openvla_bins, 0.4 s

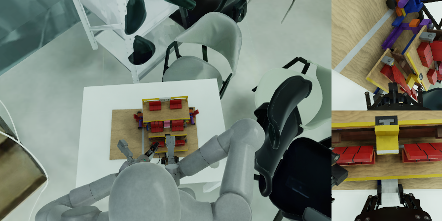R 20 242 1262, -3 -11 99, 100 -7 3, 30. L -51 192 1231, 35 -24 91, 39 -84 -37, 0. Camera 1278, -1 -40 -92

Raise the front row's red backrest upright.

128 128 128 128 128 128 0 127 109 132 128 128 128 0
